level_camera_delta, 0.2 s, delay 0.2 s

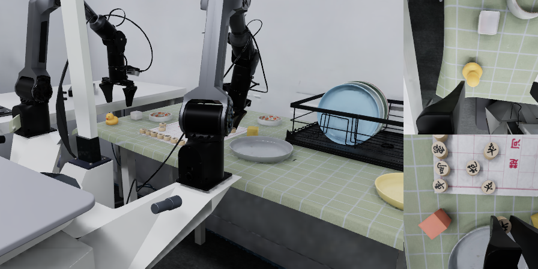R 89 314 1060, -16 98 15, 66 -1 75, 23. L -302 282 1287, 0 100 0, 80 0 -59, 99. Camera 372, 0 30 95, 100 0 0

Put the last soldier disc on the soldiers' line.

R448497545499498500493 L500500500
